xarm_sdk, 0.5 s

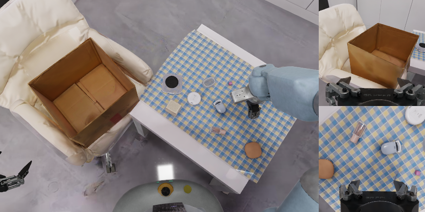R 421 -348 99, 3 -13 -99, 98 17 1, 78. L 294 454 257, 75 -32 -59, -38 -93 2, 104. Camera 171 18 1075, 28 -3 -96, -10 -99 0
right.set_servo_cartesian([421.2, -348.2, 98.9, 179.3, 7.6, 99.9])
right.set_gripper_position(642)
left.set_servo_cartesian([293.9, 453.5, 256.8, 177.6, -54.1, -20.2])
left.set_gripper_position(850)

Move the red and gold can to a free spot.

right.set_servo_cartesian([457.1, -412.3, 101.5, 179.7, 9.1, 114.1])
right.set_gripper_position(691)
